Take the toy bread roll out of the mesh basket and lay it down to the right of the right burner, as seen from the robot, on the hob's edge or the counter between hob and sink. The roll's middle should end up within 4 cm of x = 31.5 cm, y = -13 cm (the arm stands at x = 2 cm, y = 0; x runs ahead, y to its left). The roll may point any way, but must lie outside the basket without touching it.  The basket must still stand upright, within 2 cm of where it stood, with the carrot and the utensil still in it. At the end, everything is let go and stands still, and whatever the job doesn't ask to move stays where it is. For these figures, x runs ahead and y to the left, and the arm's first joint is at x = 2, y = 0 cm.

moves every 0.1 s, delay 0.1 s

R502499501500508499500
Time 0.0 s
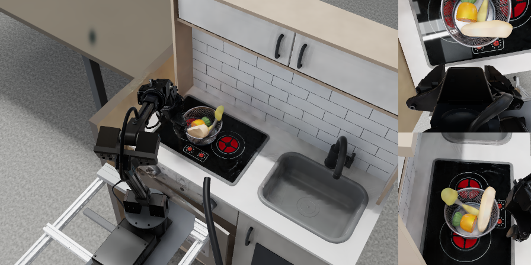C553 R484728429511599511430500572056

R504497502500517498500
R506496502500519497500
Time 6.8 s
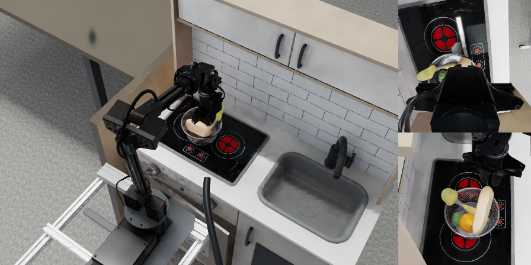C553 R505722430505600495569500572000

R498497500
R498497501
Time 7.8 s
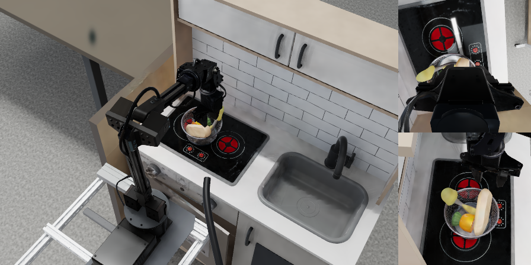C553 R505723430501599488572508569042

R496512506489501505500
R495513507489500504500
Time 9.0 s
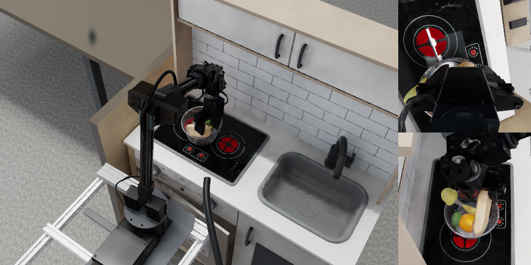C553 R505735432492595470573526563045

R496510502
R495507501
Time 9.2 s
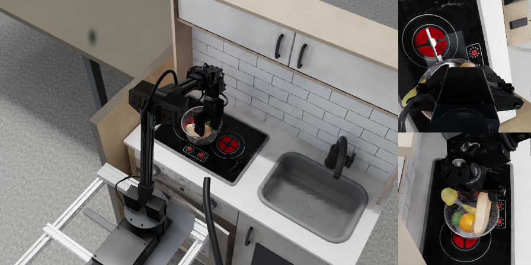C553 R505737432492595470573526563045

R496504502
R496504502
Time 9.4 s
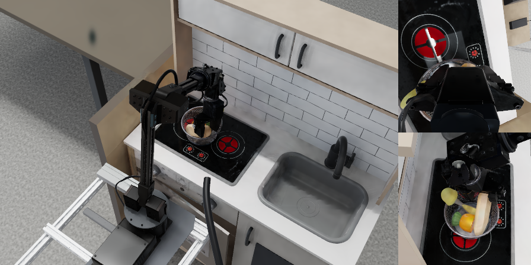C553 R504737432492595470573526563045

R496504502
R496503502
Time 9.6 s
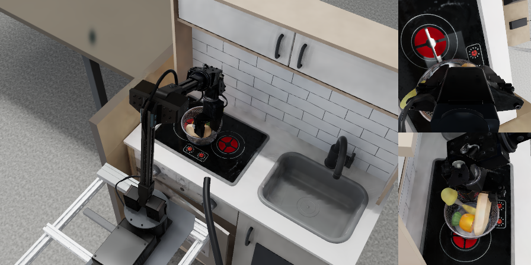C553 R504737433492595470573526563045

R497502501
R499502500
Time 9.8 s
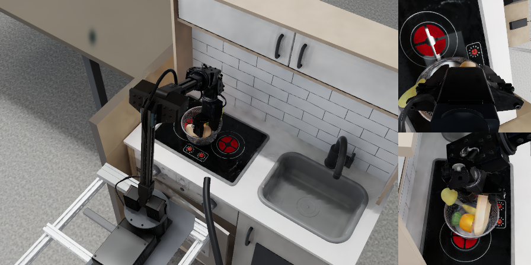C553 R504738433492595470572526564045

hold
hold
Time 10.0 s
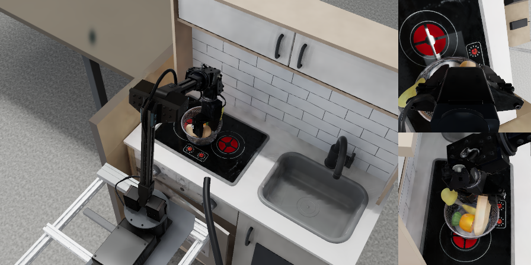C553 R504738433492595470572526564045

hold
hold
R500500500500500500460
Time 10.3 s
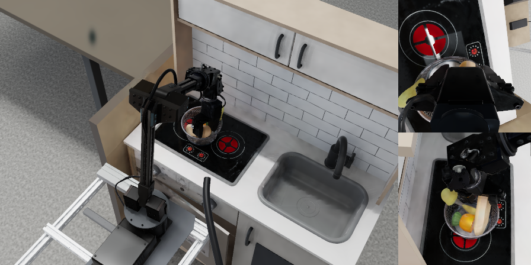C553 R503738433492595470572526564045

R500500500500500500460
R500500500500500500470
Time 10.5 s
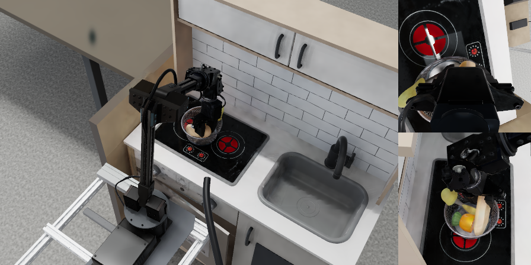C553 R504738433493595470572526564023

R500500500500500500479
R500500500500500500479
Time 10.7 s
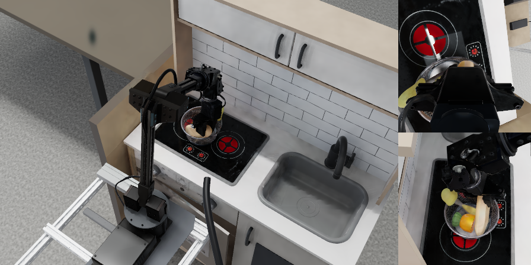C553 R504738433493595470572526564023

R500500500500500500479
R501487499
R503476498
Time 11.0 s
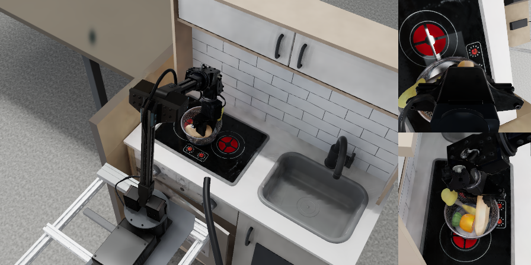C553 R503737432492595469572527564023

R506463495505500507490
R509451496512501513490
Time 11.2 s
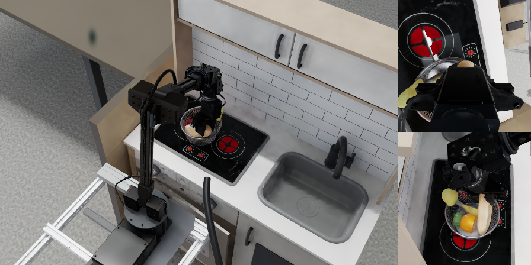C553 R503730432487595471567530568023

R509467497510503508490
R509486497504504501490
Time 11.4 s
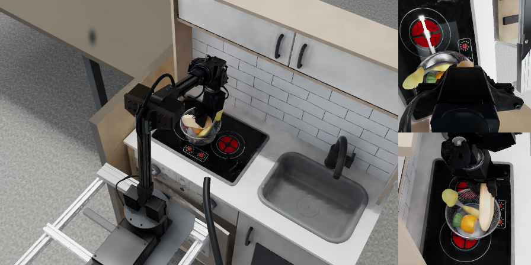C553 R505725432484596476568528568023

R504495497
R503496498
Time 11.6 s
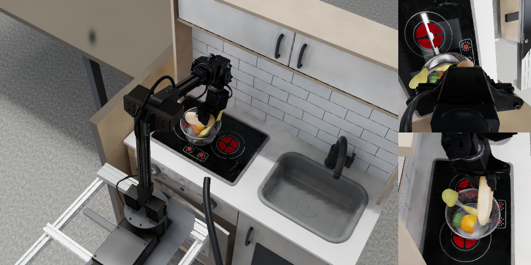C553 R505725432483596476568528568023

R502496498
R502496498
R503496499
R501497499
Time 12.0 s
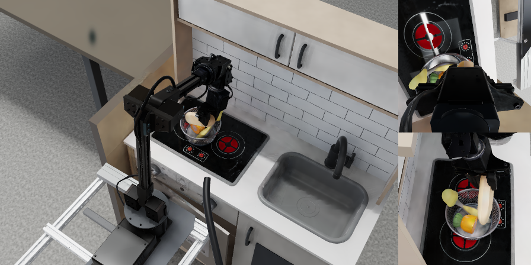C553 R505724431483596477569529567023

hold
hold
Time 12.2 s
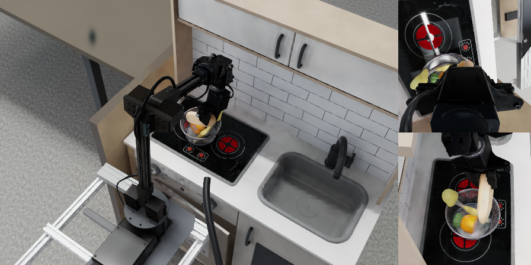C553 R505724431483596477569528567023

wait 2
R514501494507499502490
R527501488513498504490
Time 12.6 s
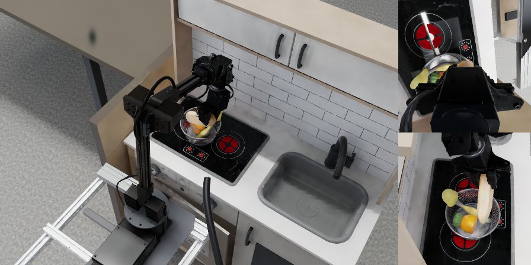C553 R508724430479596482565527571023

R526501488510501502490
R525505488509502502490
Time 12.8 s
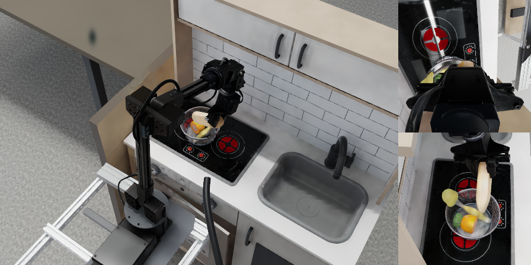C553 R513723428478597488566524571022

R529508487511500503490
R534509484511501503490
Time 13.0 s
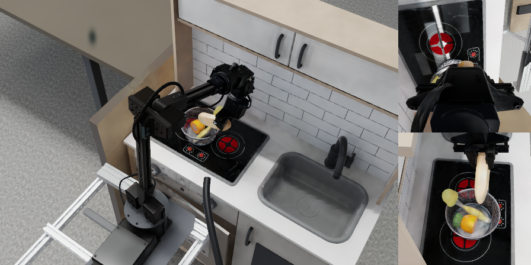C553 R517723426476597496563519575022

R522508489506502501490
R521512490506501502490
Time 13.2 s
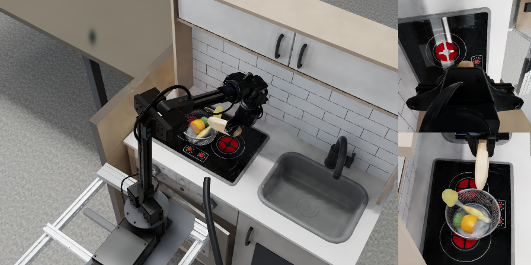C553 R522725423473596502563516576022

R527514490510498502490
R534517486511501503490
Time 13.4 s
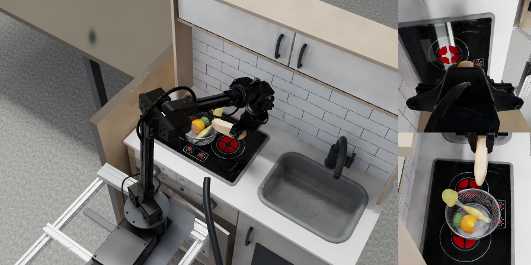C553 R528727421470595510560511579022

R522513490506502502490
R519518492506502502490
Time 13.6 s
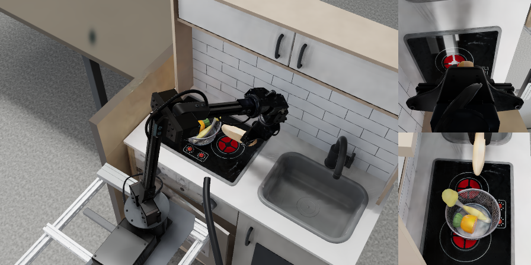C553 R531729418469594513562509578022

R523524492510499503490
R526527489509500503490
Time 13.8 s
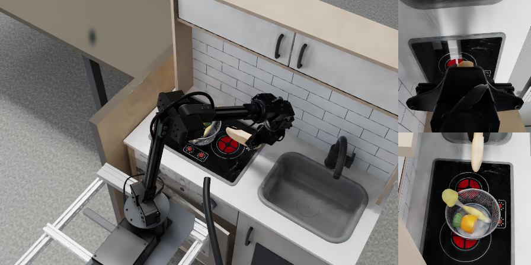C553 R535732418466592520559504581022

R518520491505502502490
R510519495
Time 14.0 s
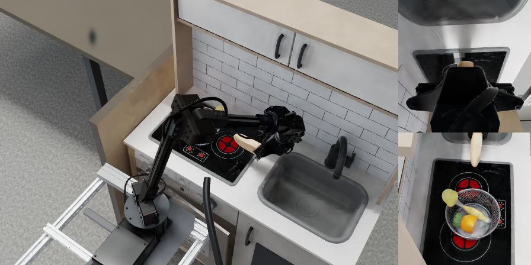C553 R539737416465590525560502580022

R507520498
R506520499
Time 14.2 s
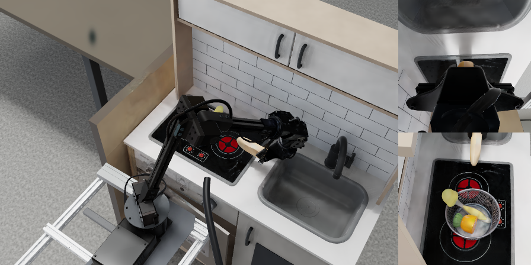C553 R540739415465590525560501580022

R505518498
R505515498
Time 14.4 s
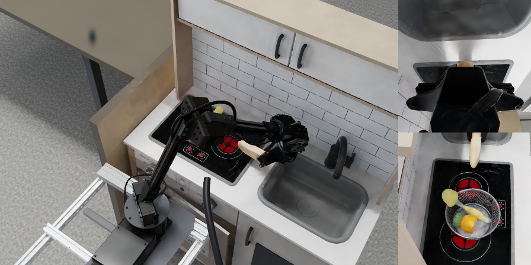C553 R540742415465590525560501580022

R504513499
R504512499
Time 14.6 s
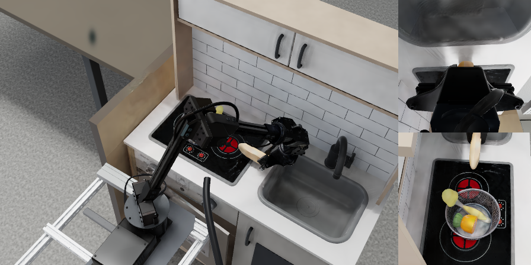C553 R541744415464590525560502580022

R504511499
R503511500
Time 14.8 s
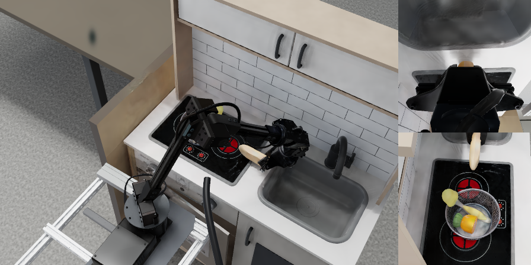C553 R541745415464590525560502580022

R504511499
R503509499
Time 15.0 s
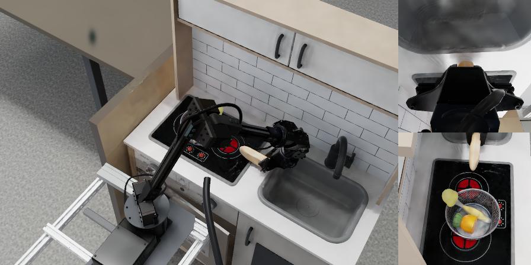C553 R542746415464590525560502580022

R502506500
R502504500
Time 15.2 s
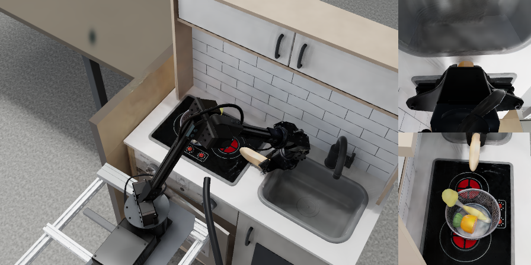C553 R542747414464590525560502580022

R501504500
R501504501
R502504500
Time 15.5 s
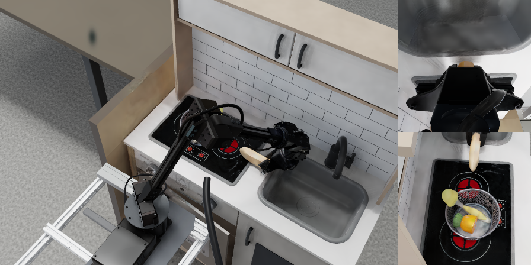C553 R542747414465590525560501580022

R501503500
R500502500
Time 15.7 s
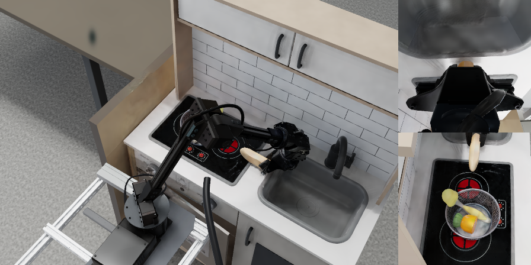C553 R542747414465590525560501580022

R500502500
hold
R500501500500500500535
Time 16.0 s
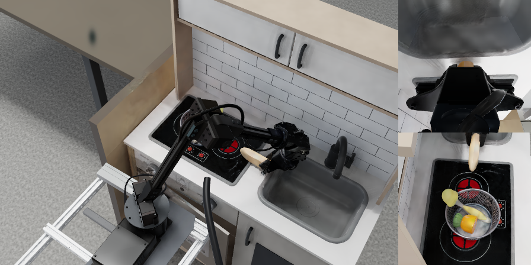C553 R542747414465590525560501580022

R500501500500500500535
R500500500500500500527
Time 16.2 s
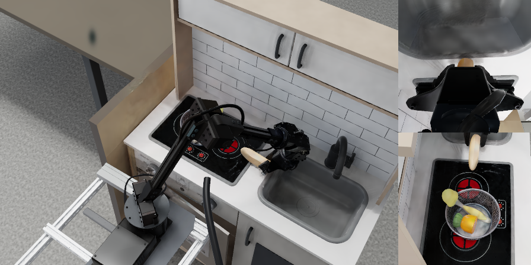C553 R542748414465590525560501580052

R500500500500499500508
hold
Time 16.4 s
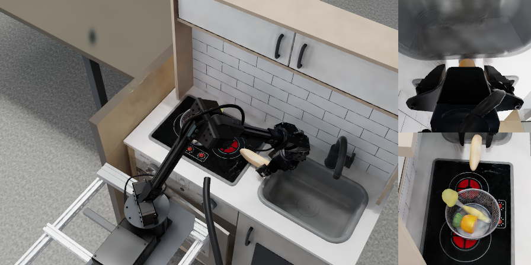C553 R542748414465590525560501580055

hold
hold
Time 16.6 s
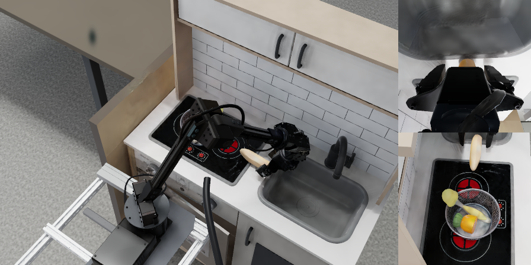C553 R542748414465590525560501580055

R503486497495500494500
R506472495489500487500
R504455495488500483500
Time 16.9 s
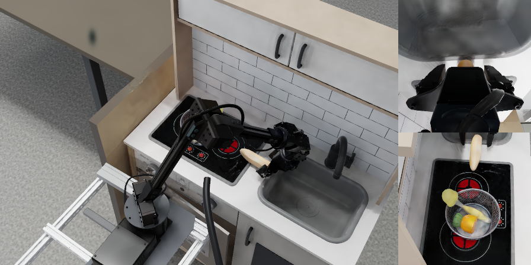C553 R544745412471594519562503579055

R501443497489498482500
R491441501488497483500
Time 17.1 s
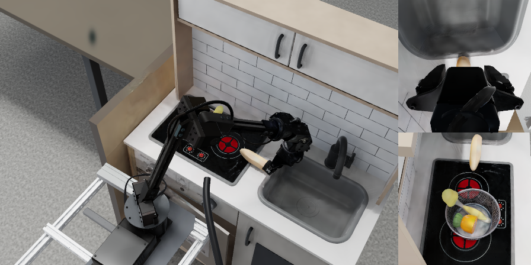C553 R547734409486598511563501577055

R482443502488497484500
R486464505493496490500
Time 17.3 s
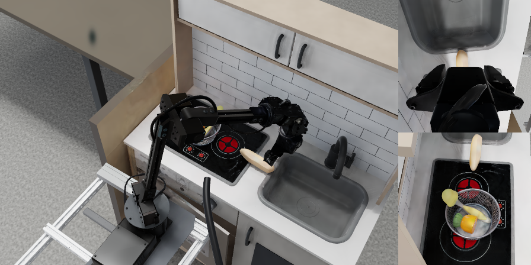C553 R545723409497600502563500578055

R491486506498497497500
R494499504
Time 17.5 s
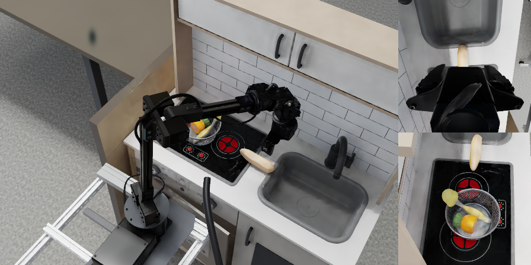C553 R544719410502600502562498578055

R495500503
R495500503
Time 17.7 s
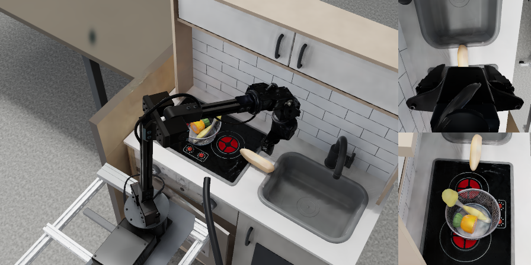C553 R544719410502600502562498578055

R495500502
R496500502
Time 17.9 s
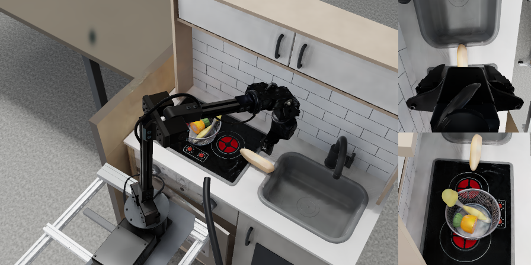C553 R543719410501600501562499579055

R497500501
hold
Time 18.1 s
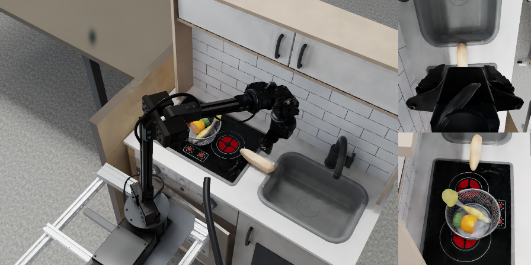C553 R543719410501600500561499579055

hold
hold
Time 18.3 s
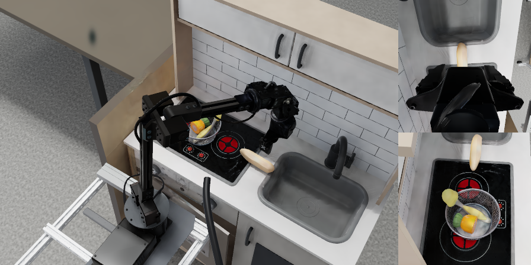C553 R543719411501600500561499579055

hold
hold
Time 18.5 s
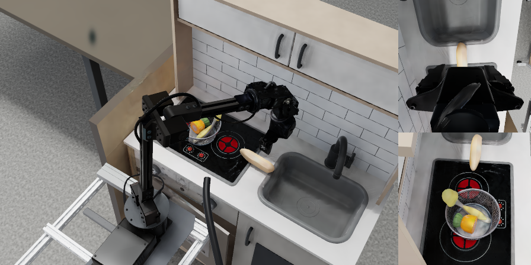C553 R543719411500600500561500579055

hold
hold
